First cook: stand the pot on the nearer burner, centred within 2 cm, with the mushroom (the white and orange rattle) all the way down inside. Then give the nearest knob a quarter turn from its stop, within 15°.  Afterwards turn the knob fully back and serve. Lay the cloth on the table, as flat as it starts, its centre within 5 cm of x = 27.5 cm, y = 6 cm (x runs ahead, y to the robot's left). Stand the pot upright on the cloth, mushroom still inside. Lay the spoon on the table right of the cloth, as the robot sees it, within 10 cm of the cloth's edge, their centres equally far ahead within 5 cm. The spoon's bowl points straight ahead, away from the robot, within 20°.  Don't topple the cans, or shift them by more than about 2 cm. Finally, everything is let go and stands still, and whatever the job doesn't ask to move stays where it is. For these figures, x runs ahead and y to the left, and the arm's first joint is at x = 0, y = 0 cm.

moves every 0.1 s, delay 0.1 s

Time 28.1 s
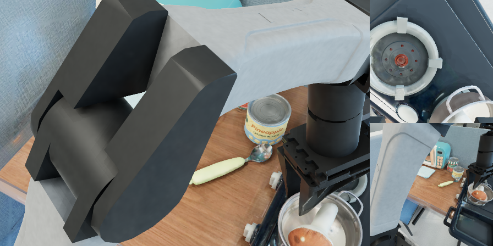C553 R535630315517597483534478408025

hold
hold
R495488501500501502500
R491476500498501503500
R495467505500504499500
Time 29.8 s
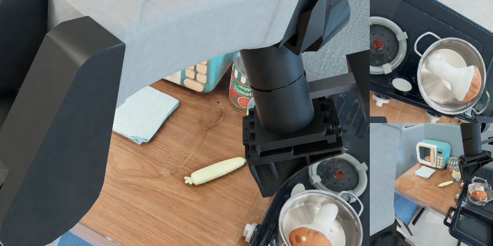C553 R523621317535589469483474405025

R487495500502523481500
R486500500499520482500
R484504500496517484500
R485513498490513487519
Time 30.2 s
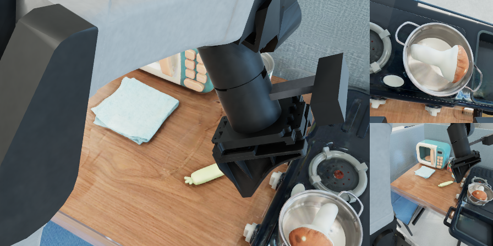C553 R518623318542582461464476410025

R488522496484510491519
R493521494486507495511
R496521494486505497500
R499514496488502497500
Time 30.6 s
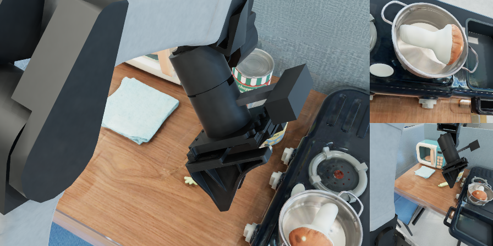C553 R513631317543573446458464417044

R500513498488501498500
R500513501489500499500
R500509502491500499500
R501505502493500498500
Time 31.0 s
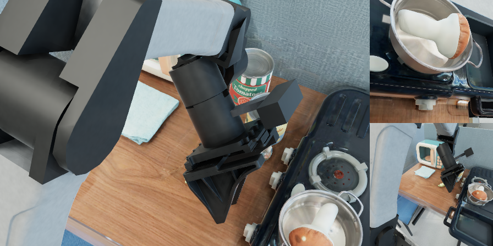C553 R513637315542565437458453422044

R501503502494500498500
R500502502496500498500
R500503503496500499500
R500504504497500499500
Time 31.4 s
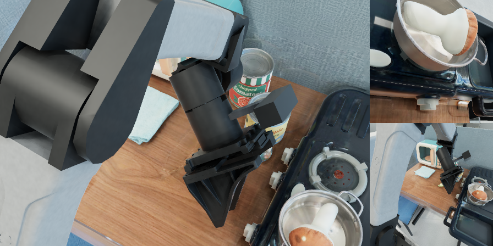C553 R513639315542562434458448425044

R500504504497499499500
R500502504
R501499504
R501498504
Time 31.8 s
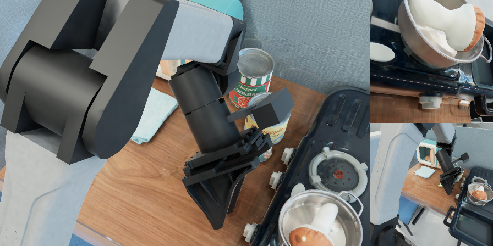C553 R512641315543560433459446426044

R501498504
R501498504
R501498504
R501498503
R501499501
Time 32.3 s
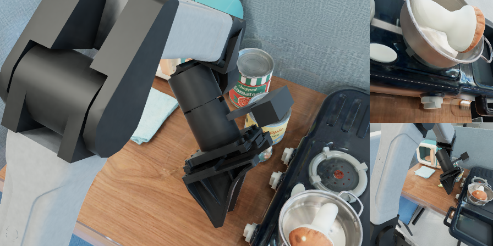C553 R513641316543560433459447426044

R500499500
hold
hold
hold
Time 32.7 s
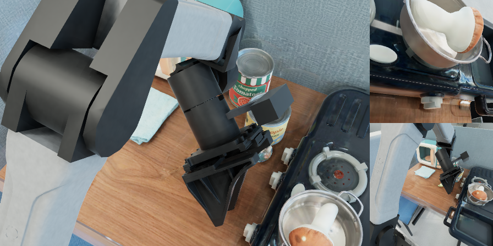C553 R513640316544560433459447426044

hold
R507502497
R513503495
R513504495
R514504494
R514504494
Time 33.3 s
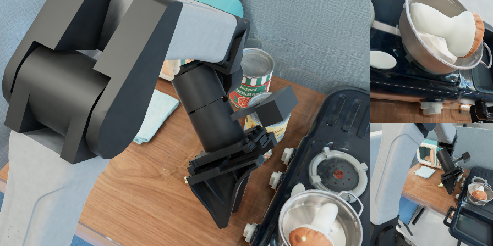C553 R515640315543559432458446427044

R511504495
R510503494
R510503493
R509503493
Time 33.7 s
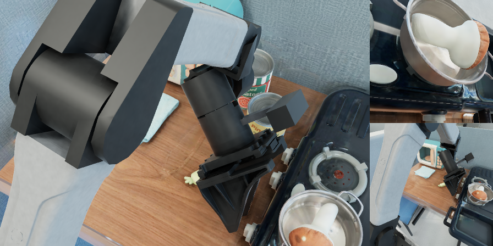C553 R518641314544559432458447426044

R508502492
R508502492
R506501493
R505500495
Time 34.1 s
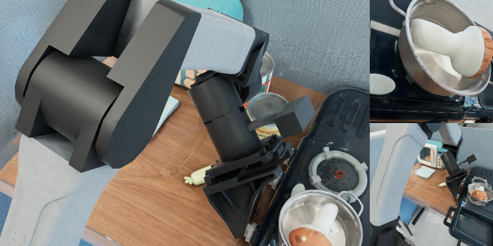C553 R520642312543559432459446427044

R504499497
R503499498
R502498498
R502498498
